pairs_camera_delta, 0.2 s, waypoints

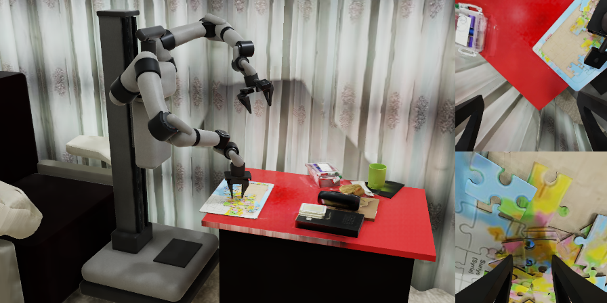R 37 173 1881, -2 94 33, 100 -1 9, 36. L 129 -178 1916, 29 93 21, -87 35 -34, 89. Camera 830, 0 -94 -34

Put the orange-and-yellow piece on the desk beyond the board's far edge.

R: position x=+2 y=-1 z=+2 rotation rx=+0.4 ry=-0.5 rz=-0.7 grip=-1
